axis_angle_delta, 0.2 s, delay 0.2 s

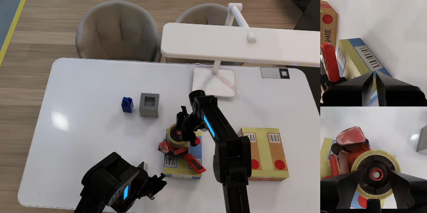R 479 -85 142, -6 43 -90, 98 20 3, 46. L 287 -30 75, 33 -69 -65, -30 58 -76, 0. Camera 67 -26 1104, 49 2 -87, 3 -100 -1

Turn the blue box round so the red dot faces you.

right position: -0.2 -0.2 2.5; rotation: -0.90 0.42 0.02 0.8; gripper: 4.6
left rotation: 0.30 0.87 -0.38 0.1
